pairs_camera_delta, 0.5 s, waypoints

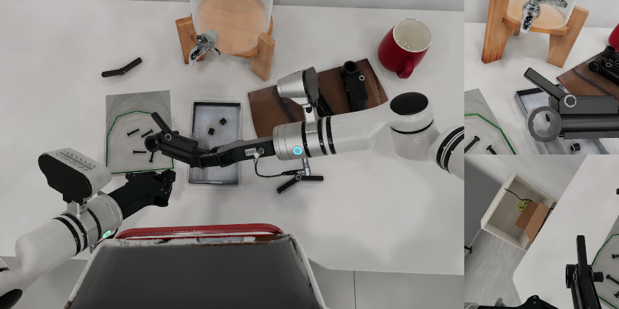R -52 6 692, -90 16 40, 35 -26 90, 30. L -111 39 718, 53 -33 78, 84 36 -41, 2. Camera 796, 0 -29 -96

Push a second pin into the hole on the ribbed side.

R: position x=+88 y=-31 z=+50 rotation rx=+23.5 ry=+16.9 rz=+8.7 grip=-30 | L: position x=-1 y=+0 z=+1 rotation rx=+0.0 ry=-0.1 rz=+0.1 grip=-1
